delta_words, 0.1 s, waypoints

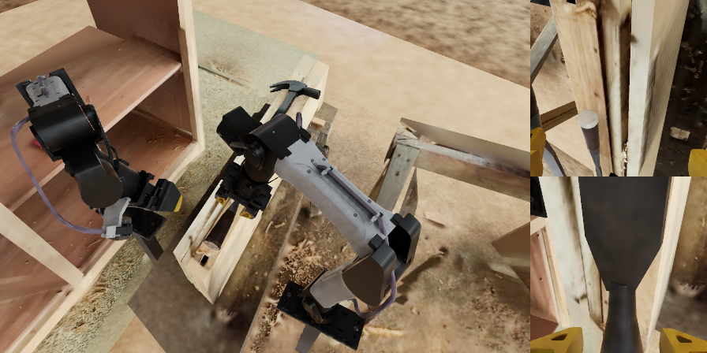R -66 577 368, -38 92 3, 85 36 -37, 36. L -209 546 350, 51 86 7, -81 45 37, 70. Camera 831, 0 79 61, 100 0 0

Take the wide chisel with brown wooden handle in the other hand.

R left 44 up 2 away 19 tipaway 2 cw 1 tipleft 2 close 36 L down 1 tipaway 0 open 1
